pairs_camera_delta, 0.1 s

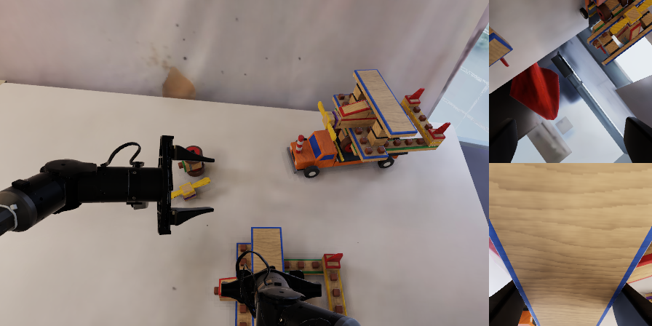R 45 221 613, 1 13 99, -100 0 1, 63. L -69 39 578, 92 3 40, 3 -100 1, 81. Camera 733, 0 -61 -79

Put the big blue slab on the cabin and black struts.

R: position x=+0 y=+0 z=-2 rotation rx=+0.0 ry=+0.1 rz=-0.3 grip=+15 | L: position x=+0 y=+0 z=+0 rotation rx=+0.0 ry=-0.1 rz=+0.1 grip=+1
